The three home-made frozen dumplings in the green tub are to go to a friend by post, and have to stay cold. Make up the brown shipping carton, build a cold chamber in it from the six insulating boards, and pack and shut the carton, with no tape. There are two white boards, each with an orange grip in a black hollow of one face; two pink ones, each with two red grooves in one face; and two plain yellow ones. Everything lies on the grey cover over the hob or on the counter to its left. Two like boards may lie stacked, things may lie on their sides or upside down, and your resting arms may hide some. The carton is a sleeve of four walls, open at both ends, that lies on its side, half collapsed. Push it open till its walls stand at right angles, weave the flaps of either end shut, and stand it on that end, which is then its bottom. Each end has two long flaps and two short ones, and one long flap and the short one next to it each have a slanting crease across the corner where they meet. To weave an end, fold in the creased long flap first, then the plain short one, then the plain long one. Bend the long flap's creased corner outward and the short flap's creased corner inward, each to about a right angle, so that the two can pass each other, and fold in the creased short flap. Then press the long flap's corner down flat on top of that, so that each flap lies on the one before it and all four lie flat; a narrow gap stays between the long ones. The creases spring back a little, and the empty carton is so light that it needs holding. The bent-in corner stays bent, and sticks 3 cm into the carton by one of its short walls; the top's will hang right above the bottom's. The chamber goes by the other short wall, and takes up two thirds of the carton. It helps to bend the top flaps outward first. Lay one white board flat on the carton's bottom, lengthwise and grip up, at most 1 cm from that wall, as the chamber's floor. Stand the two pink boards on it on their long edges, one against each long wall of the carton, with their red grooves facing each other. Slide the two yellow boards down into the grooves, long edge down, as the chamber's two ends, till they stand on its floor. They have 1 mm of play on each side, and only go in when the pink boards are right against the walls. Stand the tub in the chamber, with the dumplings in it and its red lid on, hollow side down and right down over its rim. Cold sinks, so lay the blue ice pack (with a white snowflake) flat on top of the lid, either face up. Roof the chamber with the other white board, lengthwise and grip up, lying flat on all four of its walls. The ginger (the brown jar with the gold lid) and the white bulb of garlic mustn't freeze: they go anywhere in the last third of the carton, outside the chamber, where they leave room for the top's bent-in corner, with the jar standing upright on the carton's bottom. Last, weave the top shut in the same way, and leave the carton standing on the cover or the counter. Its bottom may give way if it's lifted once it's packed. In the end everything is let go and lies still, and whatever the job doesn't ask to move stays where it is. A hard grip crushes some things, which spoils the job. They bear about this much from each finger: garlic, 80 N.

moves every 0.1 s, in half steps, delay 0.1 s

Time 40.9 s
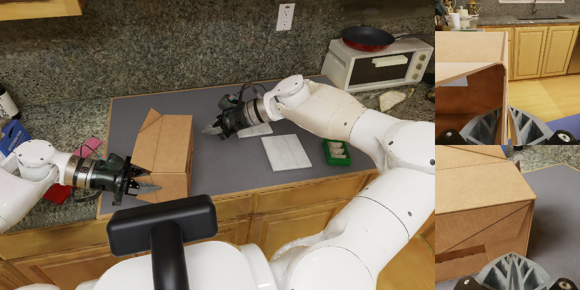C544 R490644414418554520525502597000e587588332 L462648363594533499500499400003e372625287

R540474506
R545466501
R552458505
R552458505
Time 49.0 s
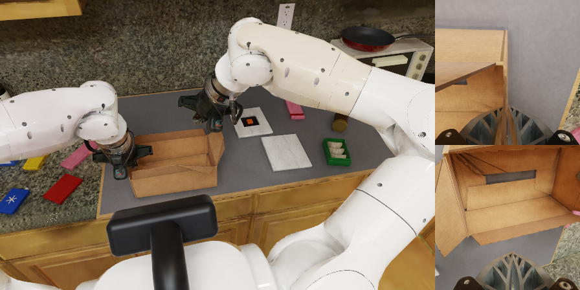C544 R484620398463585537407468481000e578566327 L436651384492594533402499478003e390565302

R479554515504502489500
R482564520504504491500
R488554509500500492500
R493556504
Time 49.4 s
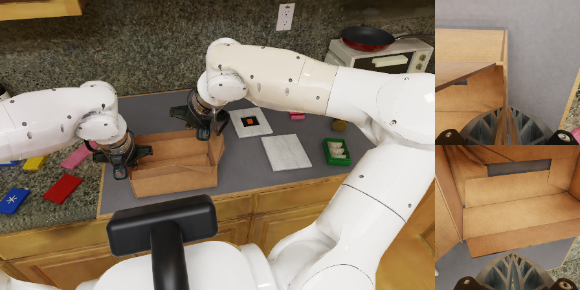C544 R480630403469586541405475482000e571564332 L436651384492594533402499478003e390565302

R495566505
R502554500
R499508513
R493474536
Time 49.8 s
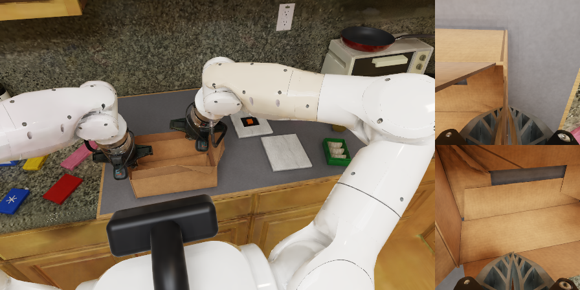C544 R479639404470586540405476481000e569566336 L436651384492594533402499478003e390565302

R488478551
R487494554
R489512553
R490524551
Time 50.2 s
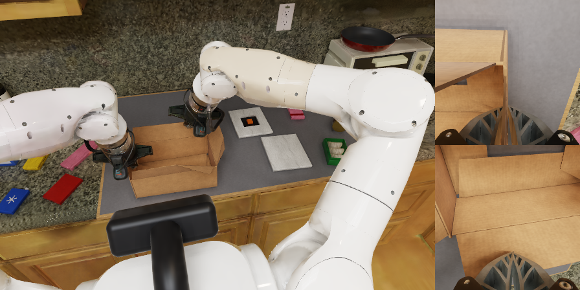C544 R477636414470586541405476481000e564566338 L436651384492594533402499478003e390565302

R494520530
R500512508
R502504469498500502500
R504502440495500503500
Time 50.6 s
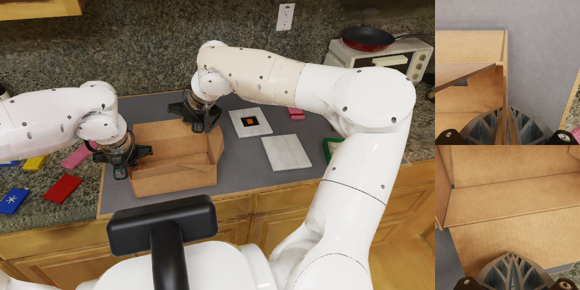C544 R475638418470586541405475481000e562567341 L436651384492594533402499478003e390565302

R505498448
R506494452496500503500
R505494436495498505500
R505496448495498503500
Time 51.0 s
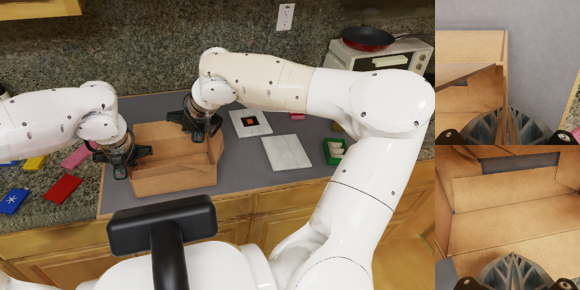C544 R476638407468587537406473481000e566566338 L436651384492594533402499478003e390565302

R506494452495500503500
R505496438495500503500
R504496448
R506496450497500505500
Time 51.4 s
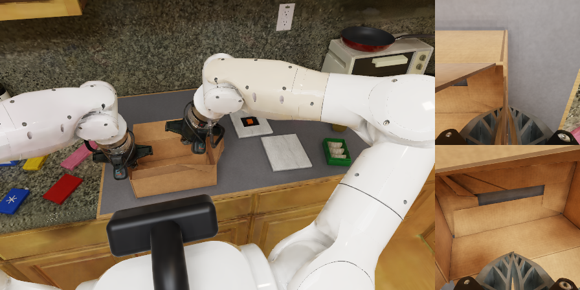C544 R476638395466588534406471481000e571566334 L436651384492594533402499478003e390565302

R505494438495500505500
R505496448495498503500
R506494450495500503500
R505496438495500503500
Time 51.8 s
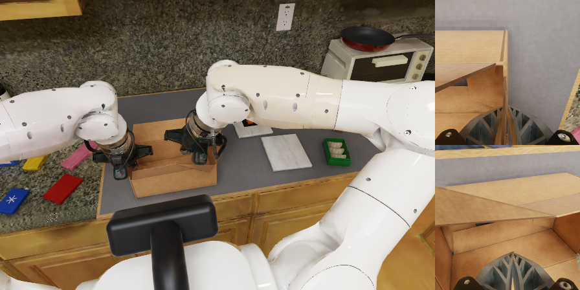C544 R476637385463588531407468481000e576566330 L436651384492594533402499478003e390565302

R504496450
R507500464
R511504463
R509512457e522518489
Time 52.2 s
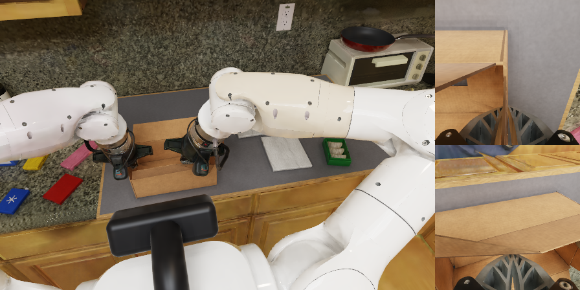C544 R477637376462588529408466482000e579567327 L436651384492594533402499478003e390565302

R510518461
R509518474
R506510489
R535504499
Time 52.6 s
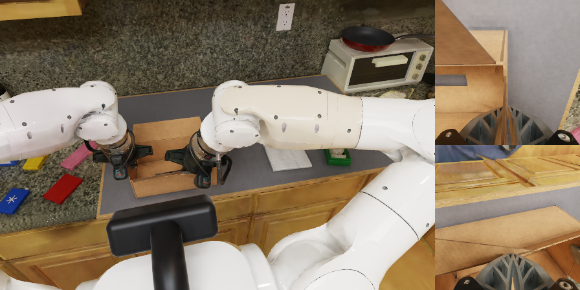C544 R478639370462588529408466481000e583570325 L436651384492594533402499478003e390565301

R564502501
R551498502
R550494504
R566498501
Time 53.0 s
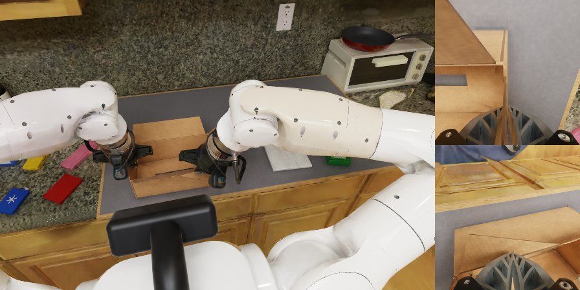C544 R487639370462588529408467481000e589576321 L436651384492594533402499478003e390565301

R547498502
R516512497
R502532489
R492540491
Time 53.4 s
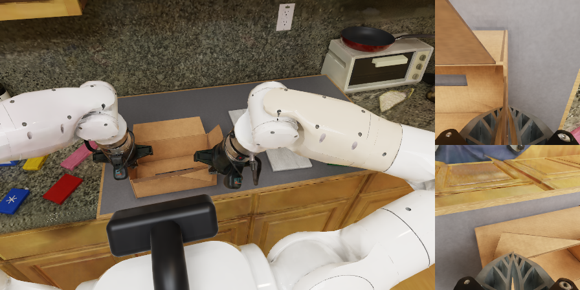C544 R494640370462588530408467481000e594582317 L436651384492594533402499478003e390565301

R485538499
R485532505
R484526510
R491516506
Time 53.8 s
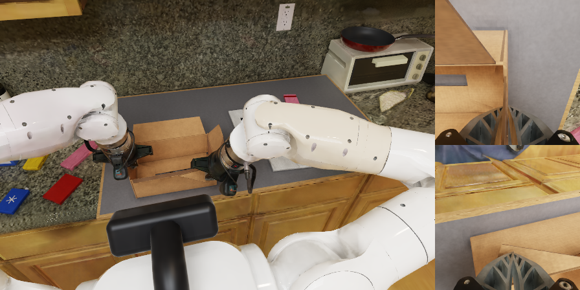C544 R492646371462587530408466481000e594582319 L436651384492594533402499478003e390565301

R498508500
R516470487
R530436477
R527410492
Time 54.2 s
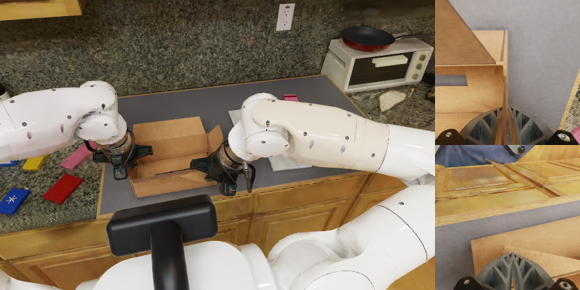C544 R493644369463589528407467481000e593581319 L436651384492594533402499478003e390565301

R518408507506504501500
R496418538511504496500
R475432558514504491500
R465442567514504489500
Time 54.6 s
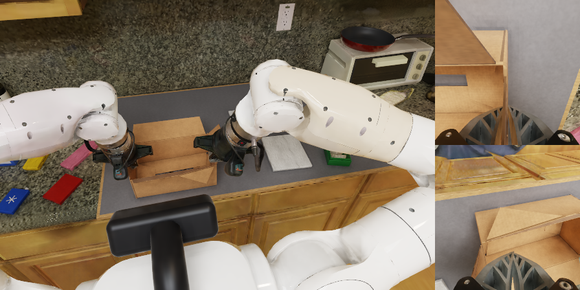C544 R494627374464587534407469482000e592577317 L436651384492594533402499478003e390565301

R462446565514502489500
R478472539509502492500
R490494512
R498504498
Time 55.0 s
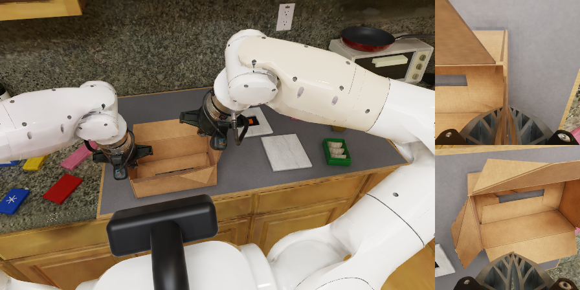C544 R489618384470586541405475481000e583566321 L436651384492594533402499478003e390565301

hold
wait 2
R511504504492514502540 L500500500500500500514
R520504508487528505540 L500500500500500500507
R525502511485534505530 L499484504
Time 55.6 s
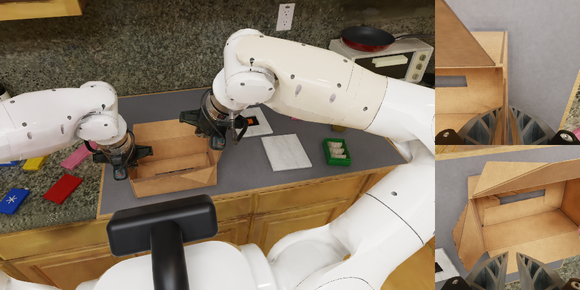C544 R490619384471587540404474489021e582565321 L436651383492594533402499479008e390565301

R525502511485534505510 L498464511
R525500511485534505500 L497452517
R525500511485534505500 L498450519
R523500512485534505500e484476491 L497468515507498484500
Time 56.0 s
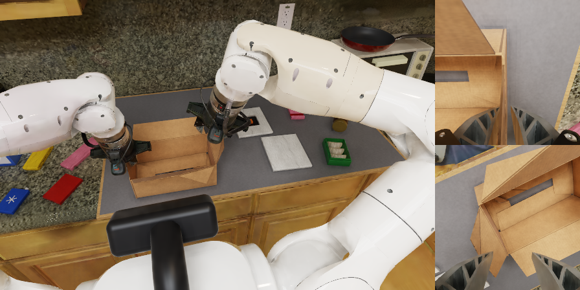C544 R495620386477590536406470516040e580563322 L436647384492595531402499479008e390565300

R523502514485534505500e483474489 L498482511510498469500
R520498516489534506500 L493492504511498463500
R520500516489534506500 L494498499508498461500e437566452
R522504516487536507500 L494500499508496461500e441570453
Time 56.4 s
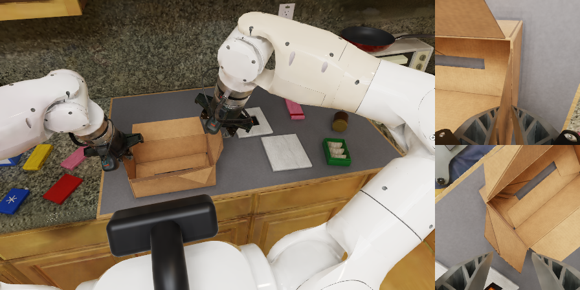C544 R500620389481593532415469542040e577560321 L436644385512592537404521479008e382571293

R523506520487536507500 L494498501510496461500
R521510520489536506500e481480498 L494498501511498463500
R521512522489536506500e479478496 L492500502509498463500
R517504525493534506500 L492500502509498463500
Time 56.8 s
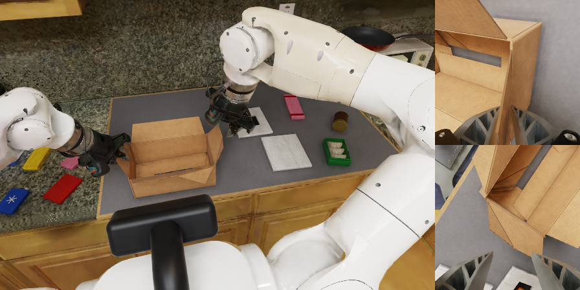C544 R504623393484595527431470566040e575558322 L435644385535583543414547480008e373584283

R516504527493536506500 L492500502508496461500
R516512527493536506500 L490502502508496461500
R516516529493536506500 L488502502509496463500
R516514529493538508500 L488502502504496479500
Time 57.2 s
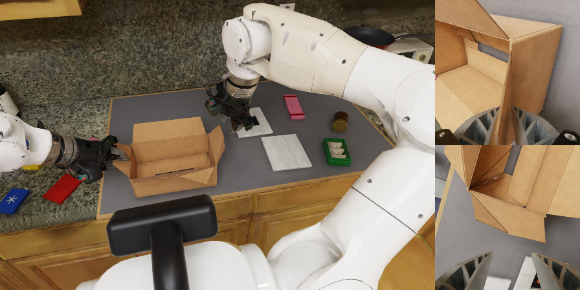C544 R508624398487596526452471583040e572557323 L436644385556568547430570483008e369593275

R517514531495538507500e479490508 L490502502501496494500
R517514531495536505500e477490509 L495496505
R517510531495536505500 L495498505
R515512532495536507500 L495498503
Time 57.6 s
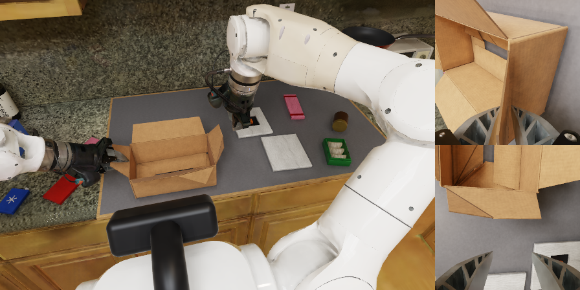C544 R511627404490596526478473594040e568556326 L435644385560564549435574483008e368596273

R517518531493538506500 L495498503
R516516529493538506500 L495498503
R517516531495536505500 L496498503
R517516531495536507500
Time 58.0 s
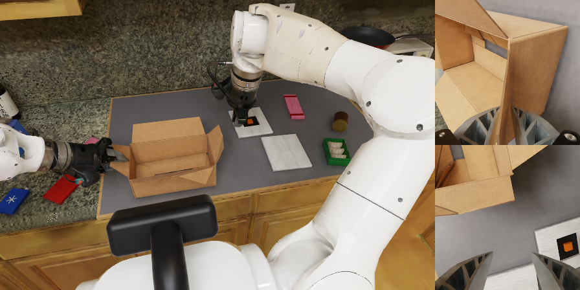C544 R515630410492597524506476597040e565557330 L435644385560564549435574483008e368596273

R517516531493536508500
R517516531493536508500e473502520
R515516534495538507500e471500518
R516514538497538505500
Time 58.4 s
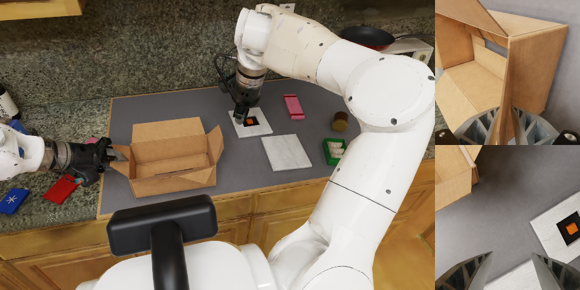C544 R518633417493597522533482593040e562559334 L434644385560564549435574483008e368596273

R514516538497536507500
R516522539498536509500
R516522539498536509500e480512521
R519524541500538510500e466500515
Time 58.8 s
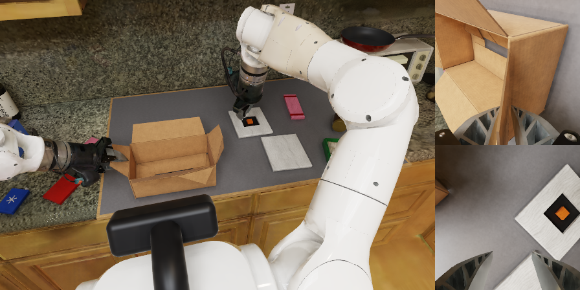C544 R521637424493597522557486581040e558561338 L434644385560564549435574483008e368596273

R518520545502538508500
R514518546502536508500
R515520550504536509500
R517524552504536509500
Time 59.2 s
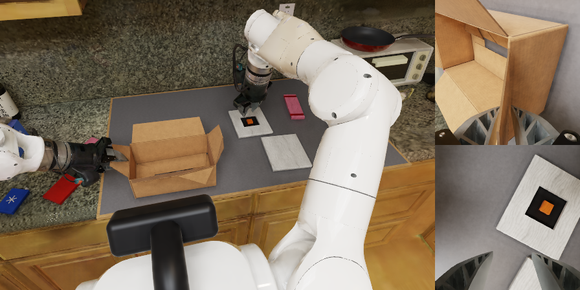C544 R525641433492597524578491562040e551563342 L434644385560564549435574483008e368596273

R517524552504534509500
R514524548504532507500
R512520538503528505500e463518518
R509516533503520504500
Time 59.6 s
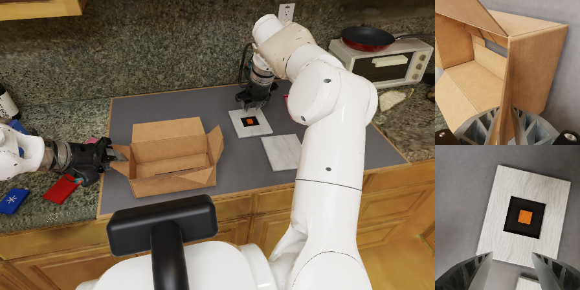C544 R529646443491595529592496540040e545566346 L434644385560564549435574483008e368596273

R502508520502510502500
R503506516502510502500
R503506516503512504500
R505508515502510502500
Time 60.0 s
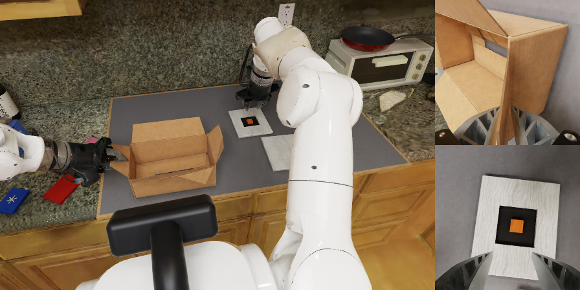C544 R530648448492595531595498531040e541569348 L434644385560564549435574483008e368596273

R505508513500508502500
R505506513500508502500e479512508
R500506512500508502500
R499506513501508504500
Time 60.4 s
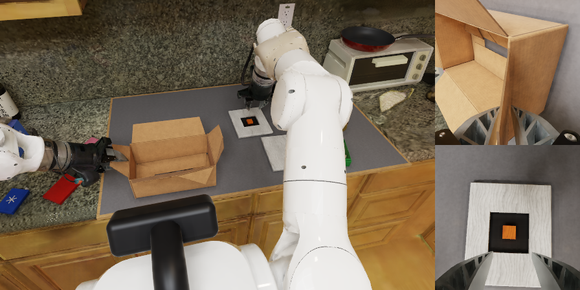C544 R531650450493594533597499524040e538571350 L434644385560564549435574483008e368596273

R498504511502506502500
R497502505
hold
hold
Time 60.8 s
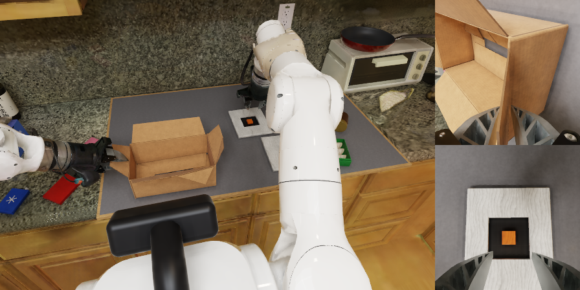C544 R531651452493594534598500521040e536572351 L434644385560564549435574483008e368596273

hold
hold
R495526507 L500500500500500500540
R491556514500498500500 L500500500500500500540
R492564510 L502500500500500500540
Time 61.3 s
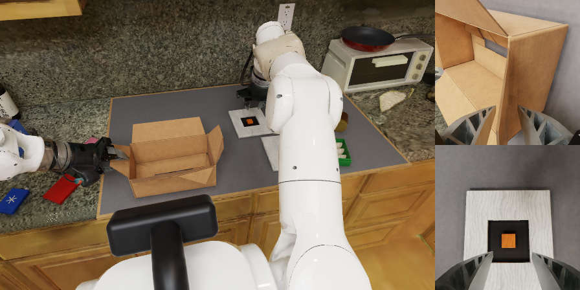C544 R531653453493594534598500521040e536574351 L434644385559564549435574483031e368596273

R494562511 L502500500500500500525
R493558518 L502500500500502500512
R496542509 L483480485
R498518502 L463462471
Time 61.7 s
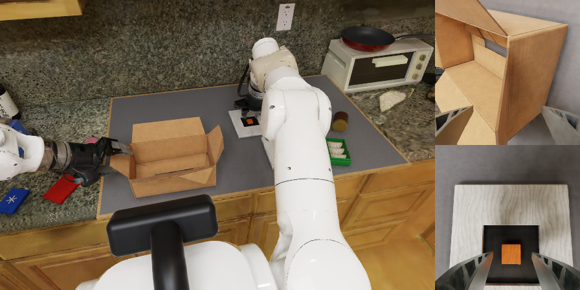C544 R530665455493594533598500521040e535581355 L434644384560564548435574483065e368596272

L455448471
L446464477501494504500
L434480479498490509500
L435488481496490509500
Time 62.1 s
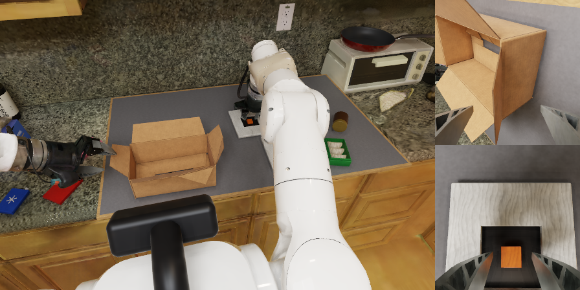C544 R530665456493594534598499521040e535583355 L424638378557566549433572480065e368599265

L434496489496488511500
L431508494495486513500
L433512493495486513500
L433514493495486513500
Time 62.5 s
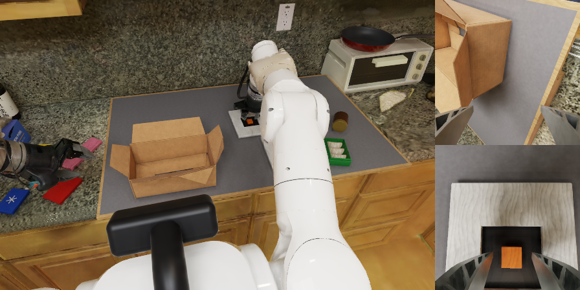C544 R529666456493594534598500521040e535583355 L410640375546573550429565471065e368601261

L431514492493486514500
L431514494493486514500
L431512494495486513500
L429514492493486514500
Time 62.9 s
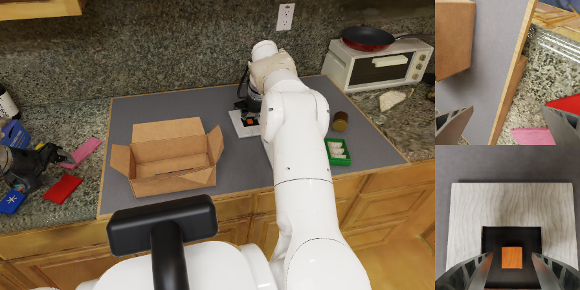C544 R529666456493594534598500521040e535583355 L396643374534580550427555461065e368602260

L429514494493486514500
L431514494493486514500
L431516492493486514500
L431516494493486514500
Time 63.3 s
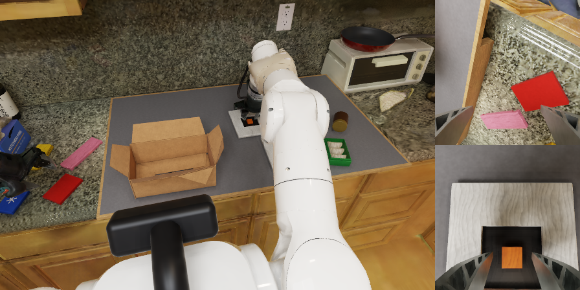C544 R529666456493594534598500521040e535583355 L381647372520585548426546450065e368602259

L431516494493486514500
L431518492493488516500
Re490504502 L433520492493488516500
Re490504502 L433522492491486514500
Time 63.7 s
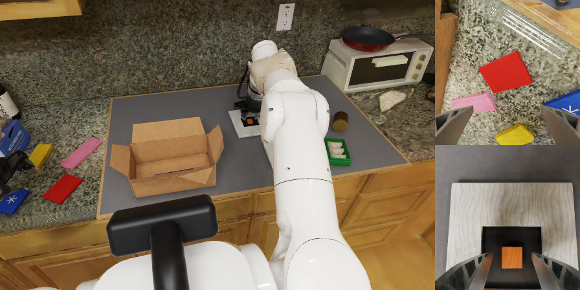C544 R530666456493594533598500521040e535583355 L367650370506589546427535441065e368602260

L430522490491486514500
L432520490491486514500
R504498501 L432522490491486514500
L431520492491486514500e497504517
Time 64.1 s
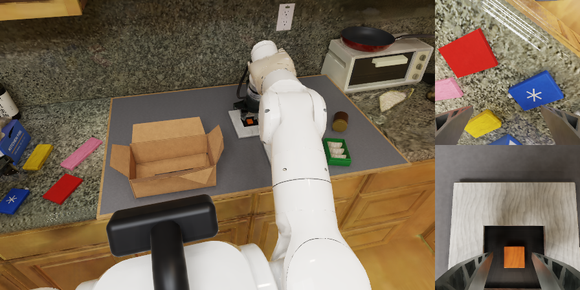C544 R529666456493594533598500522040e534583355 L352654368492591540431524432065e368601261

L433522492491486514500e497506517
L433518493493488514500
L433518493493488514500
L440516494492488512500
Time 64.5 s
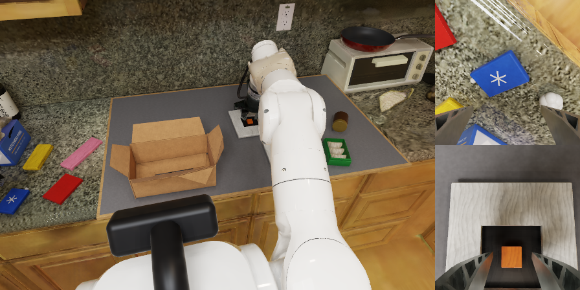C544 R530666456493594533598500521040e534583355 L338658366479592533436513424065e367601265

L465512497495492507500
L471510496495494507500
L469512496495494507500
L469512496495494507500
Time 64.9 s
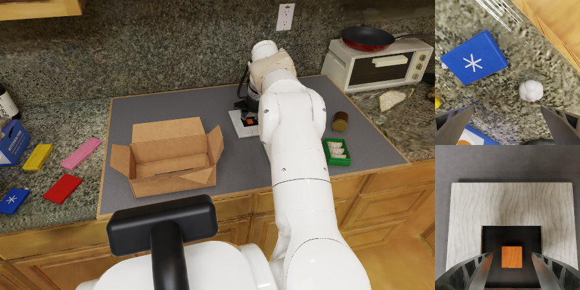C544 R529666456493594533598500521040e533583355 L329660365471592528441506420065e367601267

L475510497497496505500
L482508500496496503500
L485506499
L488504500499498504500
